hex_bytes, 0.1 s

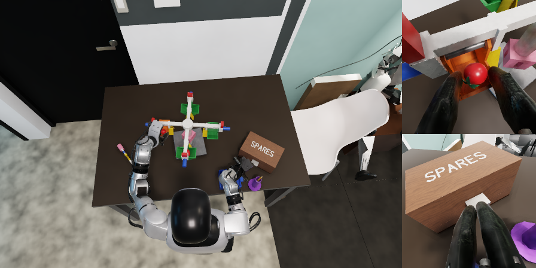R 245 1117 407, 74 43 52, 57 1 -82, 0. L -175 1022 527, 31 63 71, 92 -1 -40, 31. Camera 1198, 1 89 45, 100 -1 0

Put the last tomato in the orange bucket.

800800800800800800FFF7FD803804800800800AB0
